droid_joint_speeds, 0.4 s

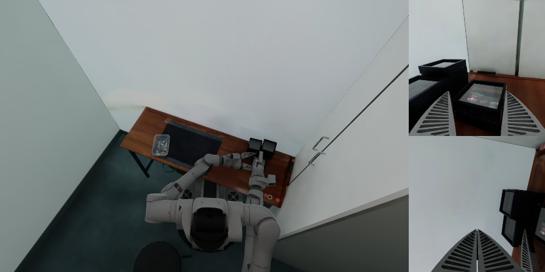R joints -142 6 -1 -153 80 7 -14, 424 -303 218, 97 -21 -14, -16 -6 -99, 0. L joints 64 6 46 -69 -7 -5 -43, 445 -305 50, 11 -97 -20, -99 -10 -7, 101. Camera -182 3 1397, 52 4 -85, 5 -100 -1

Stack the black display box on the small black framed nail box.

[0.00, 0.00, 0.00, 0.00, 0.00, 0.00, 0.00, 1.00, 0.00, -0.01, 0.00, 0.02, 0.01, -0.02, 0.00, 0.21]
